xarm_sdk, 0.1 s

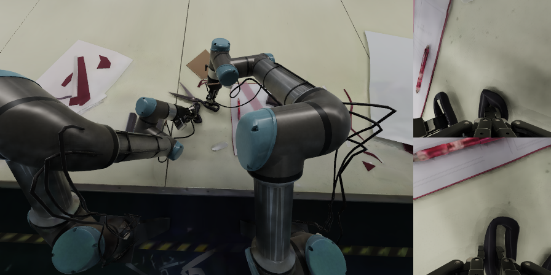R 654 -23 25, -18 9 -98, -90 38 20, 18. L 561 57 21, 32 -57 -76, -37 67 -65, 0. Camera 114 -17 782, 40 2 -92, 3 -100 0
right.set_servo_cartesian([654.0, -23.5, 25.2, 168.4, 0.6, -113.2])
right.set_gripper_position(170)
left.set_servo_cartesian([561.4, 57.2, 20.9, -139.6, 0.1, -150.8])
left.set_gripper_position(0)

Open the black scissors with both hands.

right.set_servo_cartesian([653.2, -25.9, 20.5, 168.2, 0.0, -113.1])
right.set_gripper_position(1)
left.set_servo_cartesian([560.4, 58.3, 17.9, -139.9, -0.2, -150.7])
left.set_gripper_position(1)
